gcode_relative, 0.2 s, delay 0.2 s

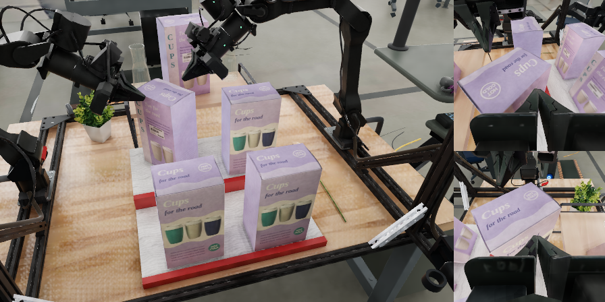R 43 34 279, -8 77 -64, 100 7 -5, 0. L -28 156 277, -17 -85 -50, -98 19 1, 0. Camera -753 153 671, 76 -22 -62, -27 -96 1

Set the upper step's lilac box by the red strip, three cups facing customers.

T1 G91 G1 X0.7 Y0.0 Z-0.8 A0.0 B-0.2 C-0.2 S0.0
T2 G91 G1 X-0.4 Y-0.1 Z0.6 A0.0 B0.2 C-0.1 S0.0
